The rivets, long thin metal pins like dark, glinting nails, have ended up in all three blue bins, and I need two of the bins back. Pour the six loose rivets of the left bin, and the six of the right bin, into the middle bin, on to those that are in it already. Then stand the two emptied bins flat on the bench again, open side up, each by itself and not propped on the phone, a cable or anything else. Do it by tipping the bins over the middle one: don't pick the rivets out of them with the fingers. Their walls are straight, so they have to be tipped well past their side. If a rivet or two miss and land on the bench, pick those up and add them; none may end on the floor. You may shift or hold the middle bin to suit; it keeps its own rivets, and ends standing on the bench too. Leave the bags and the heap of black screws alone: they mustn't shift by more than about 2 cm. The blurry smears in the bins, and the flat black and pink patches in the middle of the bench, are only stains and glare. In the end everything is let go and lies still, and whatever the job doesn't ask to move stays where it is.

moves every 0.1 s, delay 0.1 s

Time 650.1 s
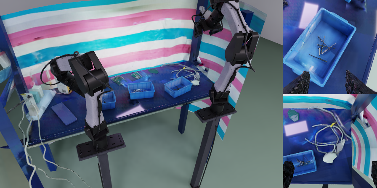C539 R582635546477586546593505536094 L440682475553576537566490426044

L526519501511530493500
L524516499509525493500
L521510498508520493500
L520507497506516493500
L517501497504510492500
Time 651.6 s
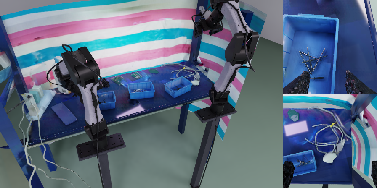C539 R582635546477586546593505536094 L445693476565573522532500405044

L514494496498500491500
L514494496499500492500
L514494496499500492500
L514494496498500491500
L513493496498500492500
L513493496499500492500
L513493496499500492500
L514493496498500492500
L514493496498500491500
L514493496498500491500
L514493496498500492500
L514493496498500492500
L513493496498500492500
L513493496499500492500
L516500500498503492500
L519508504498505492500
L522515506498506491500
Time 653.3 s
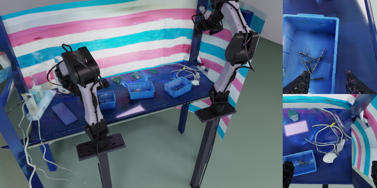C539 R582635546477586546593505536094 L446694477565573521530500405044

L521519507498506492500
L518517504499503492500
L517515503499501493500
L515511501499500493500
L515508500499499492500
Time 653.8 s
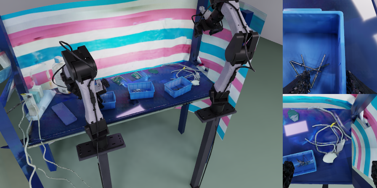C539 R582635546477586546593505536094 L449702479567572516524500403044

L514504499498499492500
L513500497497499492500
L512500497497499493500
L512500497497499493500
L512500497497499493500
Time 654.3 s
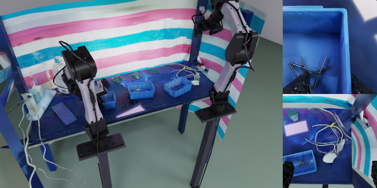C539 R582635546477586546593505536094 L450704480567572517524500403044

L512500496498500493500
L513500496498500493500
L512500496498500493500
L512496493498497493500
L512491490498495493500
L511490487498494493500
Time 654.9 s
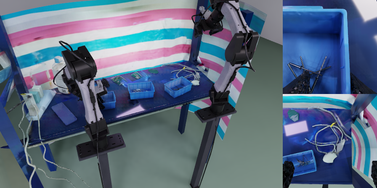C539 R582635546477586546593505536094 L450704480568572517525500403044

L509487488499493493500
L508487492499494494500
L508488494499496493500
L509489496499497493500
L509490496499497493500
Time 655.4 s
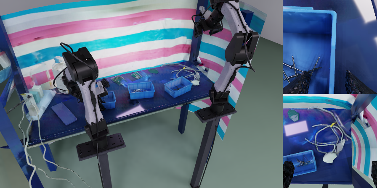C539 R582635546477586546593505536094 L451704477567572519528499404044

L509490496499497493500
L509489496499498493500
L509489497499498493500
L509489497499498493500
L509489497499498493500
L509489497499498493500
L509489497499498493500
L508490496499498494500
L507492495498498495500
L505494495498498496500
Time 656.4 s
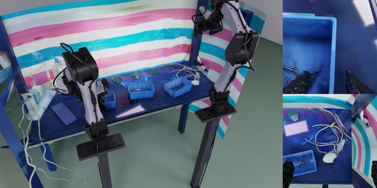C539 R582635546477586546593505536094 L452702477569570521529499404044

L504497495498499497500
L504498495498499497500
L504498495498500498500
L504498495498500498500
L504498495497500498500
L504498495497500498500
L504498495498500498500
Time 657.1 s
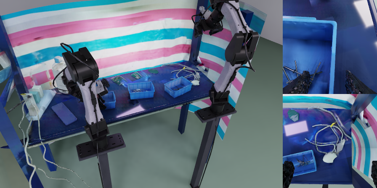C539 R582635546477586546593505536094 L452702477569569521530499405044

L503498495
L503498496
L503498496
L503498496
L503498495498500498460
L503499495498500498460
L503499496498500498477
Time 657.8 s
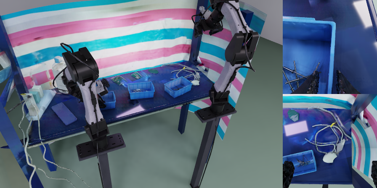C539 R582635546477586546593505536094 L452701477570569521530498405013

L502499497
L502499497
L502499497
L502499497
L502499497
L502499498
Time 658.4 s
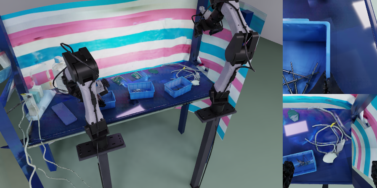C539 R582635546477586546593505536094 L453701477570568521530497405002

L502500499
L501489500500500500499
L501478500499501501499
L502462504496508508499
L502451510493514515499
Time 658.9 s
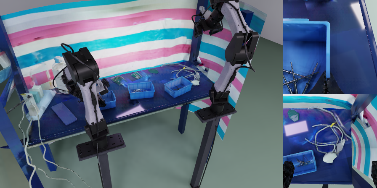C539 R582635546477586546593505536094 L453698476571568519530496405002

L503449514490521523499
L505455509486523528499
L504465506485522532499
L502474507485521535499
L500485511487519538499
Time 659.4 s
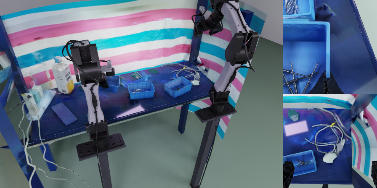C539 R582635546477586546593505536094 L457676486552586501503499400002

L499491516490519540499
L502495521496519541499
L503496527501518542499
L509499532507518542499
L512500536511517541499
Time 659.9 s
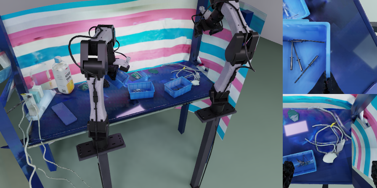C539 R582635546477586546593505536094 L466670494511599488476491403002

L516501537515516538499
L519501539519514536499
L518501537521512531499
L519501539523510526499
L515500537522507520499
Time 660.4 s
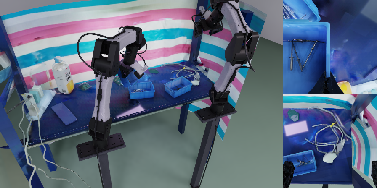C539 R582635546477586546593505536094 L479671500474597501456489411002

L513500534520506517499
L507500530516503513499
L503500526513501510499
L500500523511500508499
L500499521510500506499
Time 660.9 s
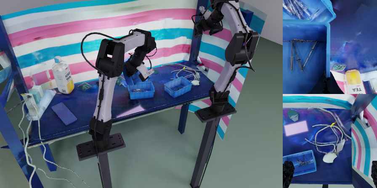C539 R582635546477586546593505536094 L484672503464592513451493413002

L500499520510501506499
L501499520509501506499
L500499520509501506499
L501499519509501506499
L501499519509501506499
L501499519509501506499
L501499519509501506499
L501500519509501505499
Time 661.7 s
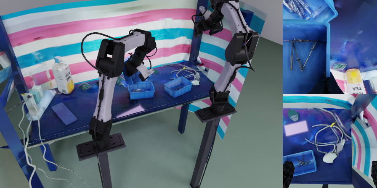C539 R582635546477586546593505536094 L483672504463592515451494413002

L501500517507500505499
L500499513506500504499
L499497510505500504499
L499496509505500503499
L499496509505500503499
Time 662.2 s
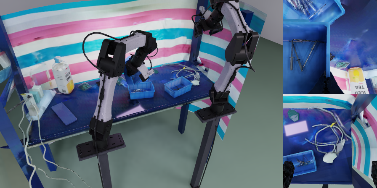C539 R582635546477586546593505536094 L484673506462591517451496413002

L499496509505500503499
L499496509505500503499
L499496509505500503499
L499496508505500503499
L499496507504500503499
L500497505503500502499
L500498504
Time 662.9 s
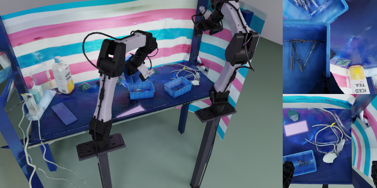C539 R582635546477586546593505536094 L484672507460590520451497413002

L500498504
L500499504
L501499504
L503499504504503505499
L504499504506505509499
L507501503510509515499
L506505501512510519499
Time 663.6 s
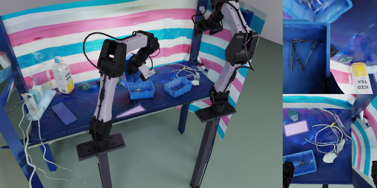C539 R582635546477586546593505536094 L485672508457587525449499414002

L504505500514511521499
L503498503517510520499
L501492505519509518499
L500488504520508516499
L500486503520508515499
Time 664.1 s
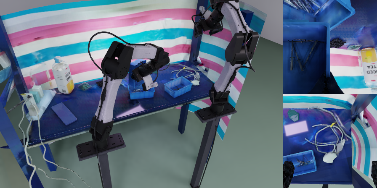C539 R582635546477586546593505536094 L489678506443571542437494423002

L501483502520507514499
L501479501521507513499
L501478501522507513499
L500478499522507513499
L501478498522506513499
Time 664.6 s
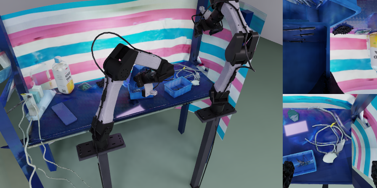C539 R582635546477586546593505536094 L492679505438552559429495430002

L501477498521506512499
L501477498521505511499
L499480498518504509499
L499482498517503508499
L498484499513502506499
